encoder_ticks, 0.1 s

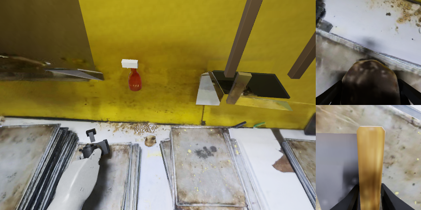R joints -42 -76 80 57 14 32 45, 421 -761 99, 1 1 -100, 96 28 1, 29. L joints 0 26 -7 -93 56 43 -40, 595 393 115, 58 23 -78, 36 -93 -1, 71. Torso joints -100. Base. Camera 157 60 858, 71 1 -70, -1 -100 -2
1565,1182,2959,2691,2212,2413,2562,29,2050,2349,1970,995,2685,2535,1590,71,-100,0,0,2048

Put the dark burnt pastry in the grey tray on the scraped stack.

1566,1201,2953,2634,2171,2399,2581,25,2022,2380,1988,981,2688,2526,1602,67,-100,0,0,2048
